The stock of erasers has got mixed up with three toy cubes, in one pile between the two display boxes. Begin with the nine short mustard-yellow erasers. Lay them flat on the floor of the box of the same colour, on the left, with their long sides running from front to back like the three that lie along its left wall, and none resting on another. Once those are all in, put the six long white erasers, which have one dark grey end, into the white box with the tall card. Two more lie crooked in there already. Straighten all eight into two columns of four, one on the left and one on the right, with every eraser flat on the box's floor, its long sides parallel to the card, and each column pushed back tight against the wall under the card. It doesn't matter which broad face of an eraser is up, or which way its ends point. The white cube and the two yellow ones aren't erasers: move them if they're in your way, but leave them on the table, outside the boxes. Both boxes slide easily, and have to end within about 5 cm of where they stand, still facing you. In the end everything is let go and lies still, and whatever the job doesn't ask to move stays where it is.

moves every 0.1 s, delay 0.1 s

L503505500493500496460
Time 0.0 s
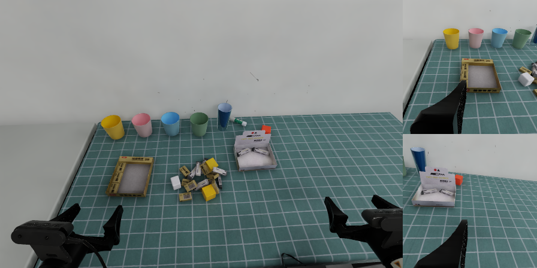C549 R586613293507534594599485498100 L436617287507535593600496494100

L505509500486500493460
L508508502481500490460
L510503504479499488472
L512498508479498487485
L514495510479497487495
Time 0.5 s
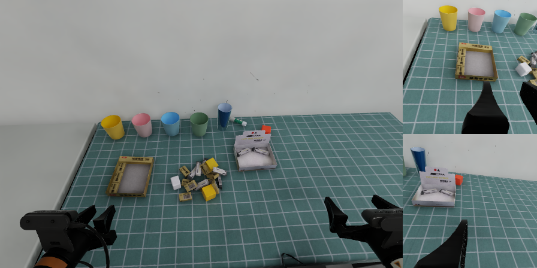C549 R586613293507534594599485498100 L438620287510553584599486497041

L516493515479496488500
L517493518478496488500
L518493524478494490500
L519494528478494492500
L523496532479492492500
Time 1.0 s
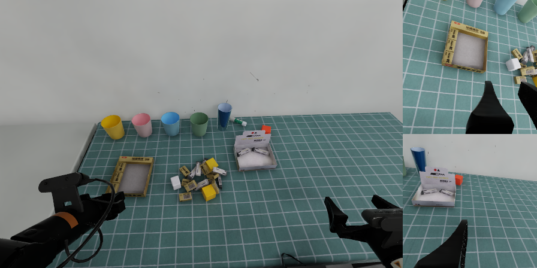C549 R586613293507534594599485498100 L444617294517574565595471509039

L523498535480492494500
L517500526485494496500
L518503525486494497500
L521506527485494497500
L522506528486493497500
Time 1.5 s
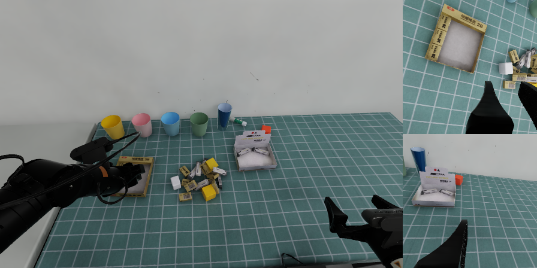C549 R586613293507534594599485498100 L452617306517587546591469526039

L524510528486493498500
L526513528486493499500
L527516529486492499500
L519512520490494500500
L519514518491494501500
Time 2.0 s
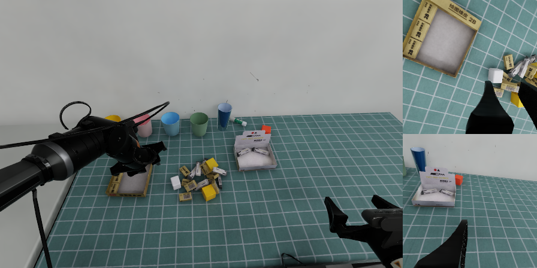C549 R586613293507534594599485498100 L462622319516594529587473542039

L522517519490494502500
L526522523488493502500
L519517516491495502500
L519520513491495502500
L521523513490494503500
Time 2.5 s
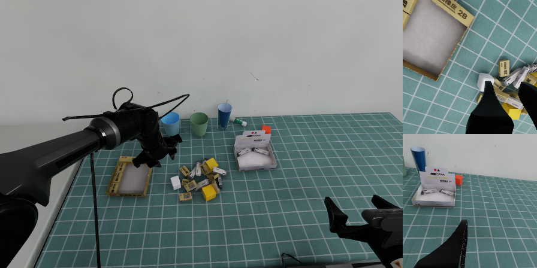C549 R586613293507534594599485498100 L470628327512597519584480551039

L523525514490493503500
L519522510491495503500
L515519506492495504500
L512516503493496504500
L511515501494496504500
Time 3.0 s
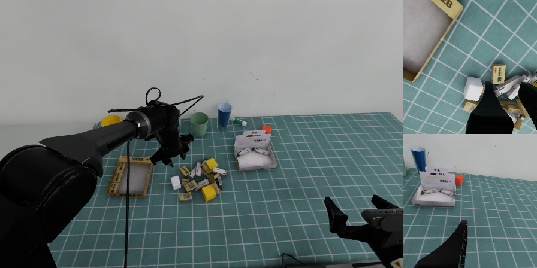C549 R586613293507534594599485498100 L478637332508599508580488559039

L508513500495497503500
L507510500496498503500
L506508500496499503500
L506508500496499503500
L506507499497498503500
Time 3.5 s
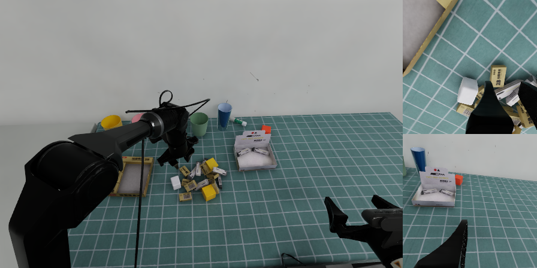C549 R586613293507534594599485498100 L481642333505600502578494562039

L505507499497498502500
L504505498497499502500
L502503498498500502500
L502502497
L502500498
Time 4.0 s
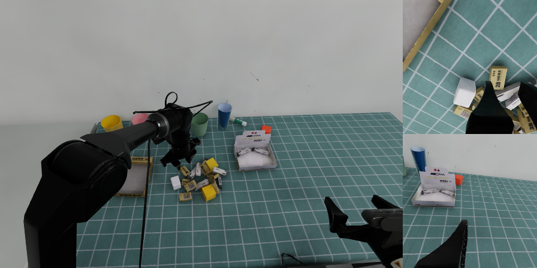C549 R586613293507534594599485498100 L482645333503600499577498564039

L501500498
L501500498
L501500498
hold
hold
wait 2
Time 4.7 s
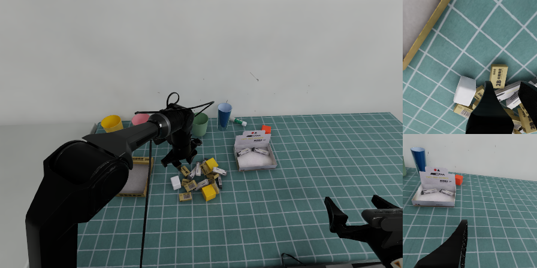C549 R586613293507534594599485498100 L482645333502600499577499564039

hold
L501508499
L501514499
L502518499
L501518499
L501516500
L501513500
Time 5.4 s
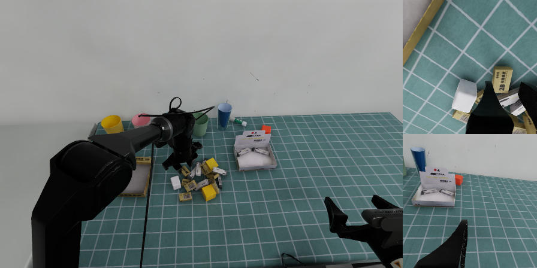C549 R586613293507534594599485498100 L482650332502600498577500564039

L501512499
L501512499
L501512499
L500510499
L500507499
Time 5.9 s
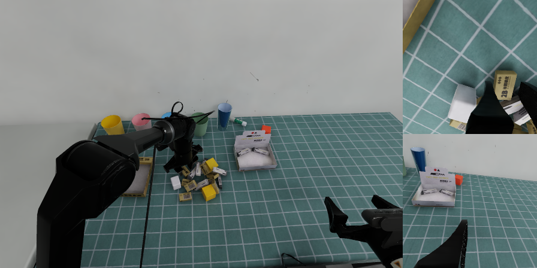C549 R586613293507534594599485498100 L483653332502600498577500564039

L500504499
L500503499
L500503499
L500503499
L500502500
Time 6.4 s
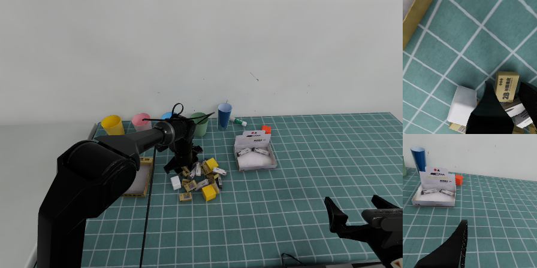C549 R586613293507534594599485498100 L483654332502600498577500564039

hold
hold
hold
L500501500500500501477
L500500500500500501477
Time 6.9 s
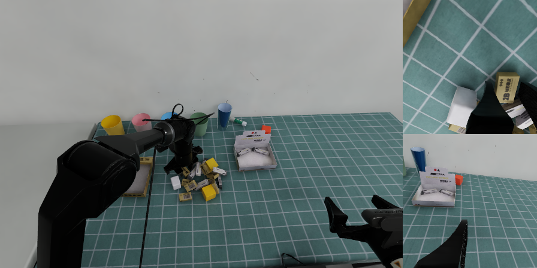C549 R586613293507534594599485498100 L483654332502600499577499564028

L500500500500500500488
L500500500500500500494
L500500500501500500495
L500500500500500500495
L499488499500500500505
L497477499
L490473500501505500500
L483472502501510500500
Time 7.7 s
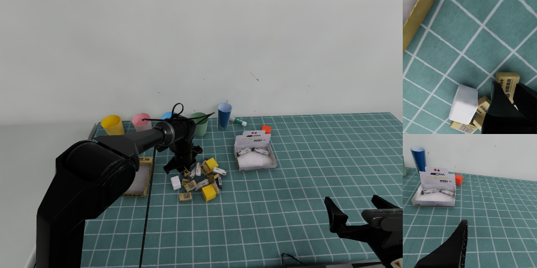C549 R586613293507534594599485498100 L482651331501600499578500563021

L470476503501516500500
L458482502500520501500
L465488501499516501500
L464491502500517501500
L461493502500519501500
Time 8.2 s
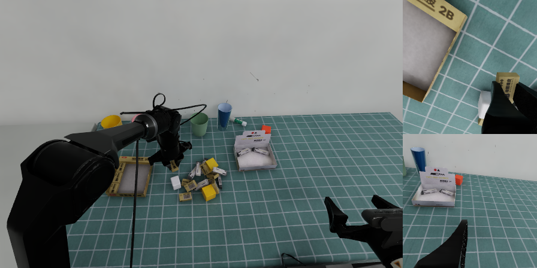C549 R586613293507534594599485498100 L471645332502600499589499545021

L468494501500517501500
L464495504501517500500
L462495504501519500500
L469495504502516500500
L466495504502517500500
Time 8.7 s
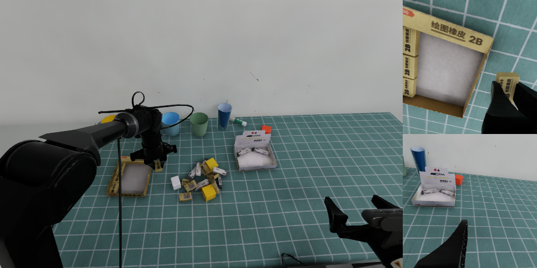C549 R586613293507534594599485498100 L457645332500600496597501524021

L462496504502519500500
L469496504501516500500
L468497504501512500500
L470498504502507500500
L472498503502506500500
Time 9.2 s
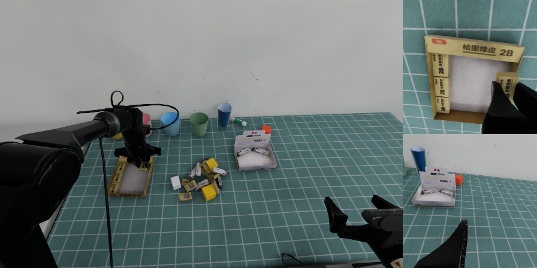C549 R586613293507534594599485498100 L444645332500600496600500505021

L474498503502504499500
L479497503501504499500
L482497503501503499500
L487497502
L489497502
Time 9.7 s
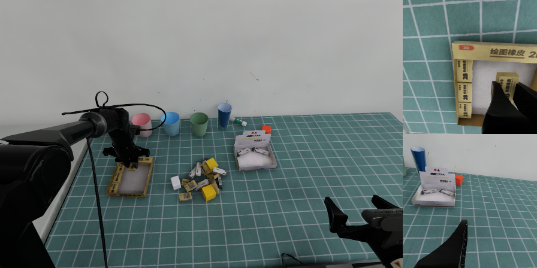C549 R586613293507534594599485498100 L435646332500600496600500499021

L490498502
L490498502
L490499502
L492499502
L495499502
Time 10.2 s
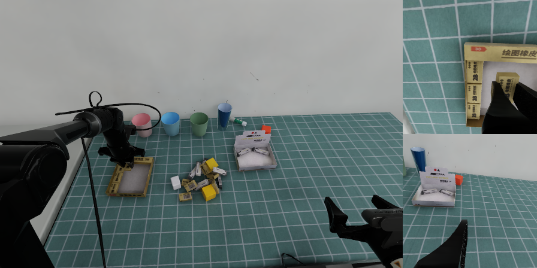C549 R586613293507534594599485498100 L431646333499600497600501498021

L498499501
L499499501
L499499501
hold
hold
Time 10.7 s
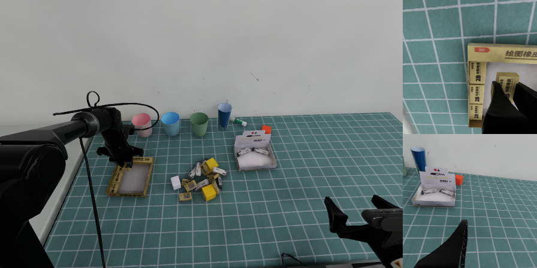C549 R586613293507534594599485498100 L430646333500600497600500498021

hold
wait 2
L500502500
L500505500
L500507500
L500509500501500500500
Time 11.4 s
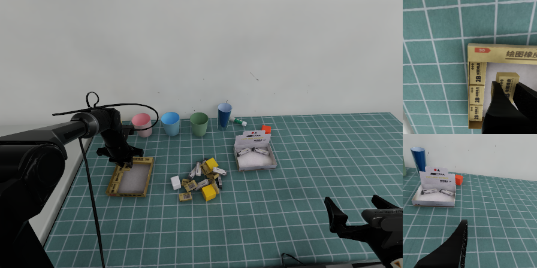C549 R586613293507534594599485498100 L430647333501600498600499498021

L499511500
L499512500501499500500
L500512500
L500512500
L500511500500499499500
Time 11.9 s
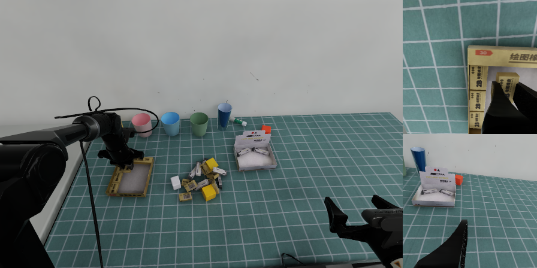C549 R586613293507534594599485498100 L430650333501600500600499498021

L500511500
L500509499
L500507502
L500505505
L500503506
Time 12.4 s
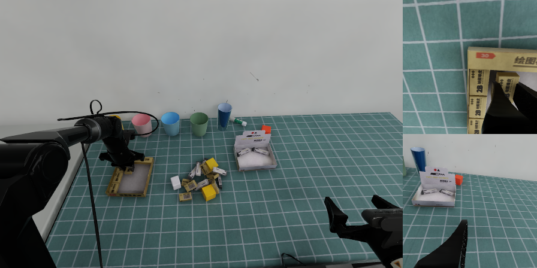C549 R586613293507534594599485498100 L430653333501600500600498499021

L500501507
L500500505
L500500503
L500500502
L500500502
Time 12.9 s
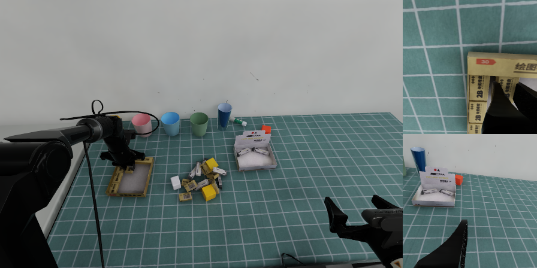C549 R586613293507534594599485498100 L430654335502600500600498499021

hold
hold
hold
hold
hold
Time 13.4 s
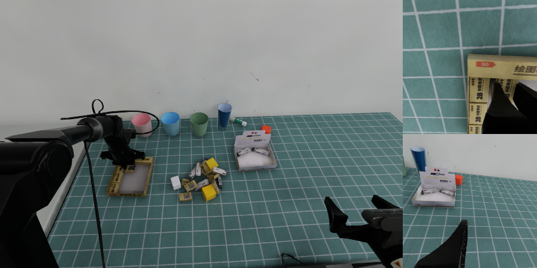C549 R586613293507534594599485498100 L430654335502600500600498499021

L500500500500500500514
L500500500500500500508
L501488499
L503477498
L510475494500508500500
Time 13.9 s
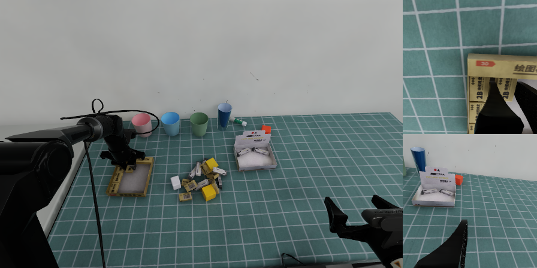C549 R586613293507534594599485498100 L430653335501600499600499499029

L516478492501516500500
L523485489501522501500
L527490485500525501500
L528494483499526501500
L527495483499526501500
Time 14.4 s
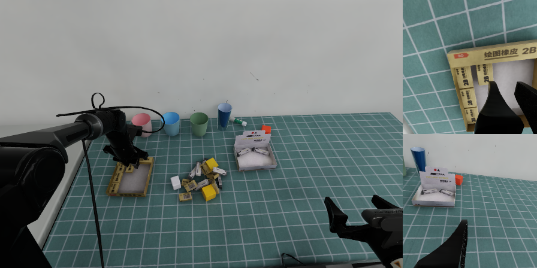C549 R586613293507534594599485498100 L437645332501600500597499475029

L527497483500525501500
L526498483500525501500
L526499484500525501500
L525499486501525501500
L525499486502525501500
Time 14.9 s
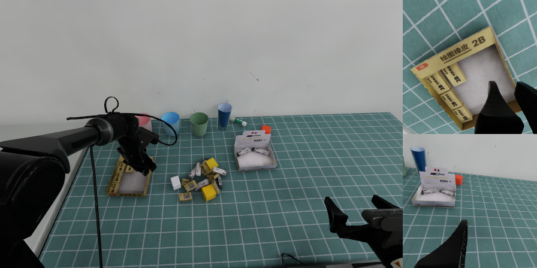C549 R586613293507534594599485498100 L446645326501600497585498448029

L525499487502525500500
L526499487502525500500
L526499487502525501500
L526500486502524501500
L525500486501524501500
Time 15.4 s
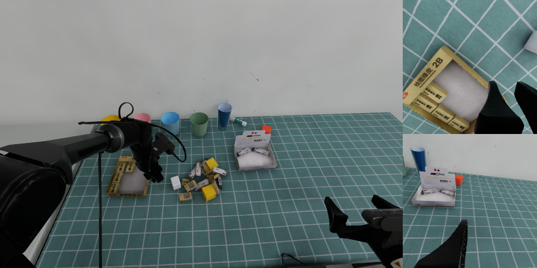C549 R586613293507534594599485498100 L456644322500600497564498423029

L525500486501525500500
L524499486502525500500
L525499485502525501500
L525499485502525501500
L526500485502519501500
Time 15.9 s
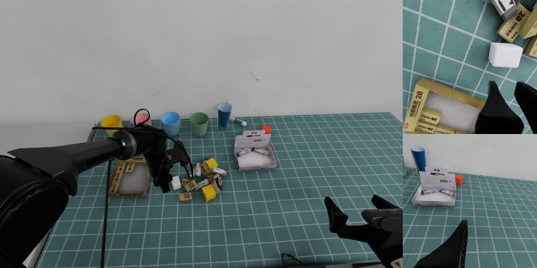C549 R586613293507534594599485498100 L466644317500600497536498407029

L525500486501513500500
L522500487501507500500
L518500489501505500500
L515500491502503500500
L512500492
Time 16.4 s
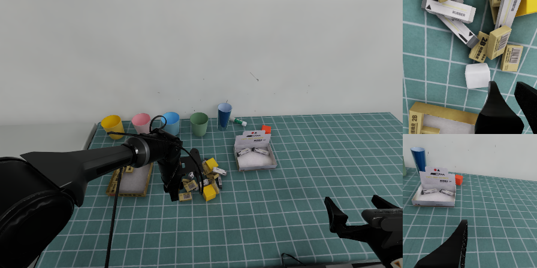C549 R586613293507534594599485498100 L476644312499600497522497402029

L510500494501502500500
L509500494
L509500495
L507500496501502501500
L506500497
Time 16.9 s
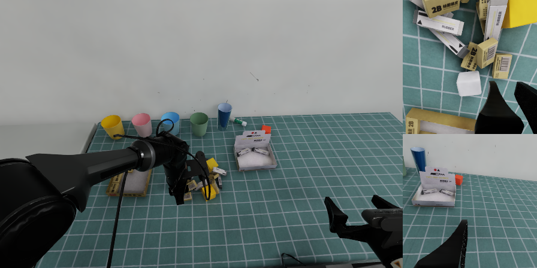C549 R586613293507534594599485498100 L479644310500600497520498402029

L506500497
L505500498
L503501499
hold
hold
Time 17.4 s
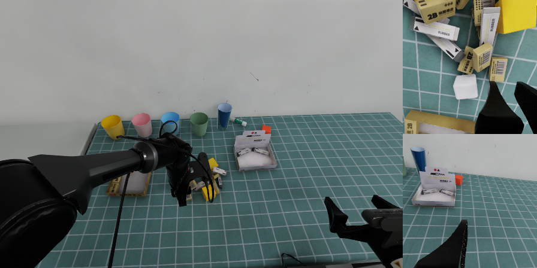C549 R586613293507534594599485498100 L480644309500600498520498402029

hold
L500509500501501501510
L499515500501501501510
L498519500501501500505
L498519499
L498516499
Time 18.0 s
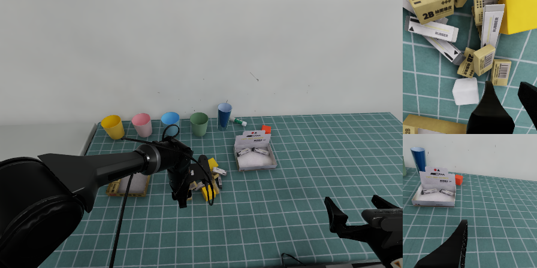C549 R586613293507534594599485498100 L480648309499600498519499402038

L497514499
L496512499
L496512499
L496511499
L496510499
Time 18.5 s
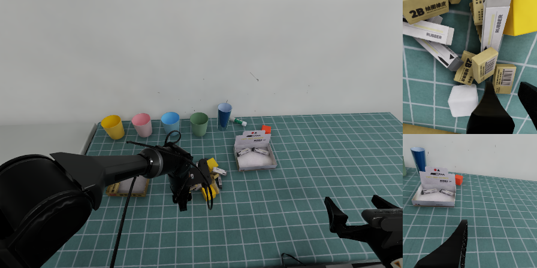C549 R586613293507534594599485498100 L480652309499600499519499402038

L496507499
L497505500
L497504500
L496503500
L497502500
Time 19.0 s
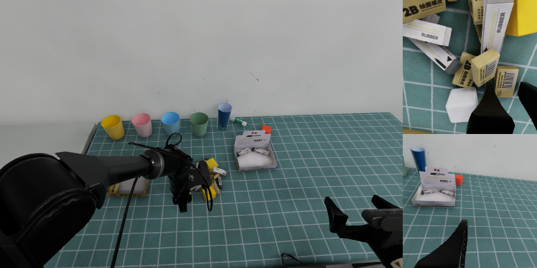C549 R586613293507534594599485498100 L480654309499600499519499402038

L497502500
L497502499
L498502499
hold
hold
hold
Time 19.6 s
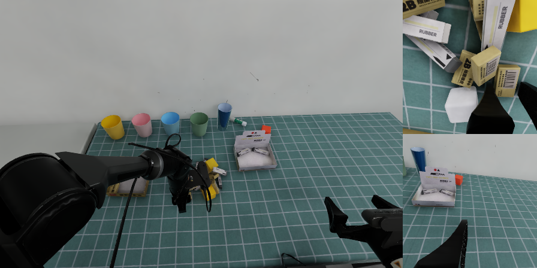C549 R586613293507534594599485498100 L480655309499600499519499402038

L500500500500500501477
L500500500500500501477
L500500500500500501488
L500500500500500500494
L500500500500500500494
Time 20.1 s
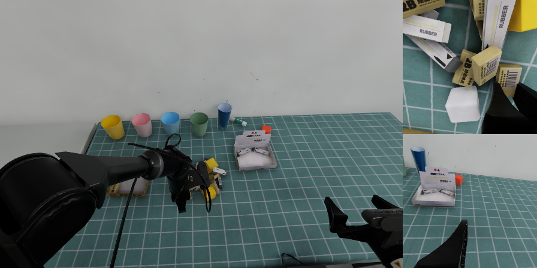C549 R586613293507534594599485498100 L479655309499600499518499402021

L500500500500500500495
L499488500500500500505
L499476500
L495468503500492500500
L491464507501484499500
L486471510501478499500
L482477512501475499500
L480485513501475499500
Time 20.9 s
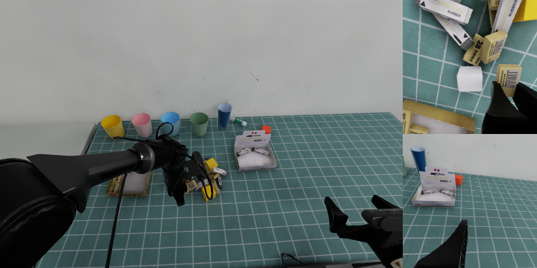C549 R586613293507534594599485498100 L475645311498600498537499407021

L479489514501476499500
L478492515501476499500
L477493515502476499500
L477493516502476498500
L478494516502476498500
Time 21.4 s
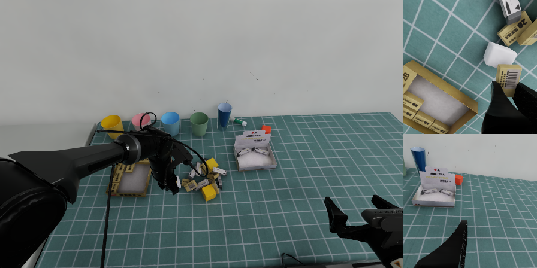C549 R586613293507534594599485498100 L466644314498600498563500422021

L478493516502477498500
L479494516501476498500
L478495515501476499500
L478496515501476499500
L478497514500476499500
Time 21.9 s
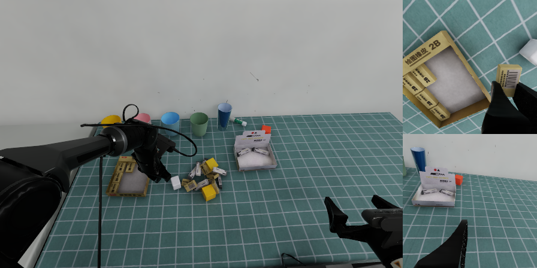C549 R586613293507534594599485498100 L457643320499600499584501446021

L478497514500476498500
L478497514500476498500
L478497514501476499500
L479498514501476498500
L481499513501477498500
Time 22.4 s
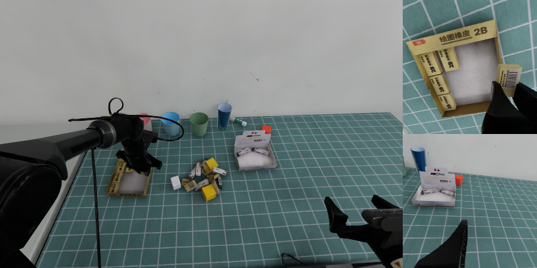C549 R586613293507534594599485498100 L446643325499600500598501479021

L487498509500483498500
L491500507500490499500
L493502507500494499500
L493503507500496498500
L493502507501497498500
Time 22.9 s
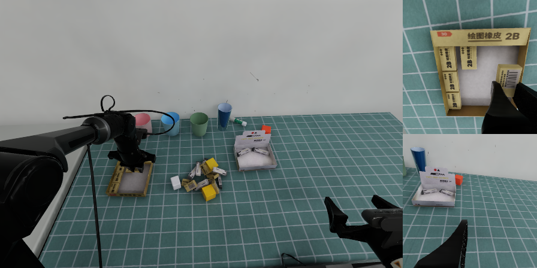C549 R586613293507534594599485498100 L441644327499600499600501493021

L494501507501498498500
L496501508502498499500
L496501508
L497501508
L498499508
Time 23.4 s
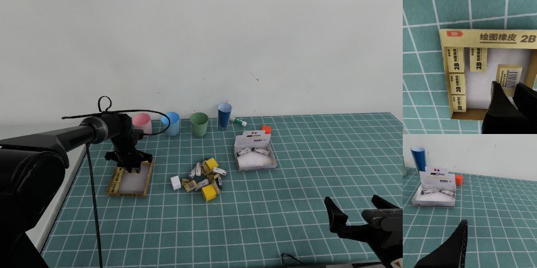C549 R586613293507534594599485498100 L438646328499600497600501497021

L500498507
L501497506
L502497506
L502497506
L501497506
L501497504
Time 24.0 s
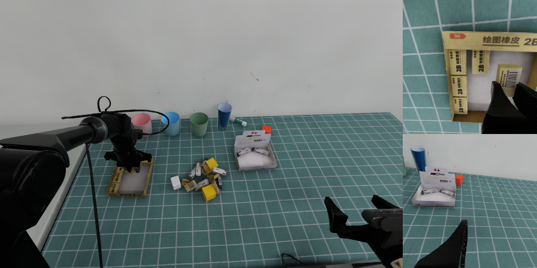C549 R586613293507534594599485498100 L438646329499600498600501497021

L501498502
L501498501
L501498501
hold
hold
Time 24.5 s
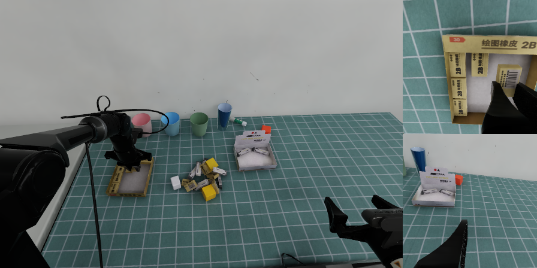C549 R586613293507534594599485498100 L438646330500600499600500497021

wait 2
L500502500500500499500
L500505501
L500508501
L500511501500500499500
L500513500
L500514498498500498500
L500515497
